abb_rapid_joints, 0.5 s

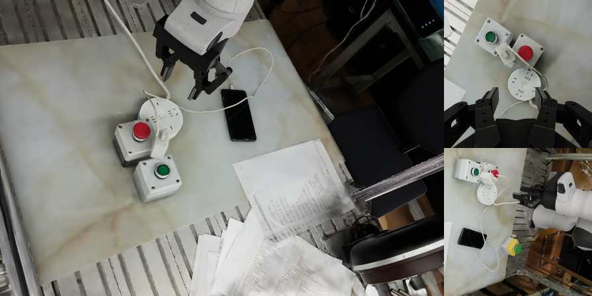R joints 1 -1 -12 -135 0 138 0, 506 -103 220, 7 -2 -100, -83 -55 -5, 49. Camera 810 -407 749, -26 51 -82, 40 83 39
MoveAbsJ [1.0,-1.0,-12.5,-135.0,-0.1,138.3,0.1], vmax, fine, tool0;
g_MoveTo 49.4;

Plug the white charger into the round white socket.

MoveAbsJ [-0.4,8.2,-12.9,-129.7,5.1,143.2,-18.8], vmax, fine, tool0;
g_MoveTo 50.0;
